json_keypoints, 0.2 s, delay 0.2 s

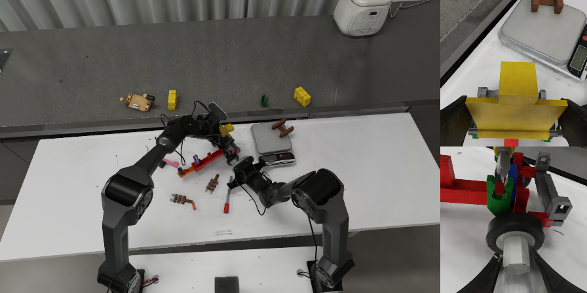R 385 -62 23, 77 40 -50, 53 -83 15, 20. L 451 -15 142, 37 -57 -73, -84 -54 0, 74. Camera -98 10 933, 53 -1 -85, -5 -100 -2
{"right": {"points": [292.5, -109.4, 83.8, 374.1, -45.1, 20.4, 395.2, -78.1, 26.5]}, "left": {"points": [406.1, 53.2, 230.2, 411.2, -40.5, 142.0, 489.9, 10.4, 142.3]}}

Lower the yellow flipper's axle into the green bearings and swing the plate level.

{"right": {"points": [292.6, -109.4, 83.8, 379.4, -53.4, 21.9, 390.0, -70.0, 25.0]}, "left": {"points": [410.6, 56.2, 223.4, 429.2, -27.0, 134.8, 474.9, 0.7, 134.5]}}
